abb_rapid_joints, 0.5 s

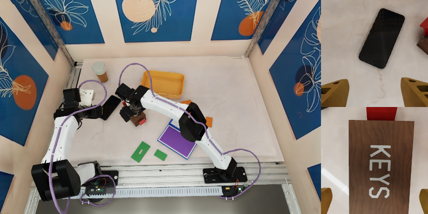R joints 57 136 126 -61 6 17, 317 131 86, 26 21 -94, 62 -78 0, 92. L joints 9 65 50 -40 9 12, 297 326 150, 57 -6 -82, -11 -99 0, 56. Camera -172 -12 961, 51 0 -86, -2 -100 -2
T_ROB_R: MoveAbsJ [56.9,136.4,126.2,-61.1,6.2,16.5], vmax, fine, tool0;
T_ROB_R: g_MoveTo 91.9;
T_ROB_L: MoveAbsJ [8.8,65.0,49.9,-40.2,8.9,12.2], vmax, fine, tool0;
T_ROB_L: g_MoveTo 56.2;

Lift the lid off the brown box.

T_ROB_R: MoveAbsJ [56.6,137.2,121.0,-55.1,6.4,16.7], vmax, fine, tool0;
T_ROB_R: g_MoveTo 93.0;
T_ROB_L: g_MoveTo 56.0;
